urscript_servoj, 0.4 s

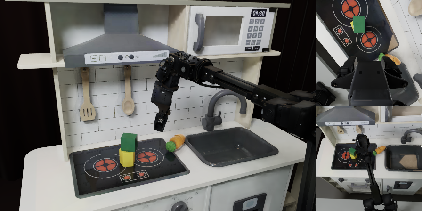R joints 14 5 -10 2 81 -43, 344 93 127, 23 9 -97, 83 -54 15, 50. Camera -191 349 401, 84 -39 -37, -41 -91 3
servoj([0.2529, 0.0924, -0.1800, 0.0321, 1.4139, -0.7537])
rq_move(5)

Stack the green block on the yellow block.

halt
